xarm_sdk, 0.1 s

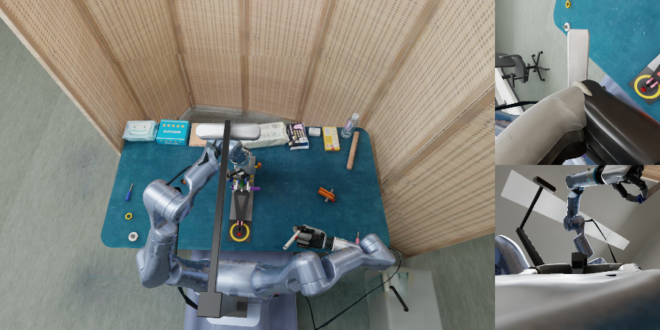R 178 -233 255, -2 64 77, 51 67 -54, 11, tips -8 105 111, -23 113 142, -29 85 92, -45 83 82, -60 78 70. L 332 36 399, -37 61 -70, 38 -59 -71, 18, tips -3 95 111, 16 112 141, 19 65 66, 34 65 59, 50 71 53. Camera -83 -48 1322, 46 2 -89, 5 -100 0
right.set_servo_cartesian([178.5, -233.0, 254.9, -35.2, -19.9, -23.9])
right.set_gripper_position(95)
right.move_thumb(-8.0, 105.1, 110.7)
right.move_index(-22.6, 113.0, 142.0)
right.move_middle(-29.5, 84.8, 92.0)
right.move_ring(-45.0, 82.8, 82.1)
right.move_little(-60.0, 78.1, 70.3)
left.set_servo_cartesian([332.1, 35.9, 399.1, -134.8, -0.6, 32.1])
left.set_gripper_position(164)
left.move_thumb(-2.9, 94.8, 111.1)
left.move_index(16.3, 111.5, 141.5)
left.move_middle(18.7, 65.1, 66.2)
left.move_ring(33.8, 65.4, 59.1)
left.move_little(50.0, 71.2, 53.3)

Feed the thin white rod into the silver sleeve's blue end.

right.set_servo_cartesian([181.2, -225.5, 264.6, -35.1, -25.0, -20.8])
right.set_gripper_position(0)
right.move_thumb(-8.1, 105.1, 110.9)
right.move_index(-22.6, 112.9, 142.0)
right.move_little(-60.1, 78.1, 70.3)
left.set_servo_cartesian([332.3, 36.1, 399.2, -134.8, -0.7, 32.1])
left.set_gripper_position(0)
left.move_thumb(-2.9, 94.8, 111.3)
left.move_index(16.3, 111.4, 141.4)
left.move_middle(18.6, 65.1, 66.1)
left.move_little(49.9, 71.3, 53.2)
